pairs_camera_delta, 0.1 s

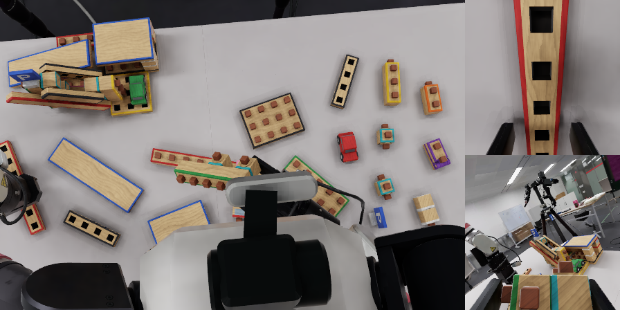R 22 44 994, -80 -60 -3, 48 -66 57, 75. L -469 100 1200, 1 15 99, 90 -42 6, 51. Camera 1224, 0 -15 -99

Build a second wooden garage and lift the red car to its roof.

R: position x=+0 y=+0 z=+0 rotation rx=+0.0 ry=+0.0 rz=+0.0 grip=-41 | L: position x=+0 y=+1 z=+4 rotation rx=-0.1 ry=-0.5 rz=+0.0 grip=-40
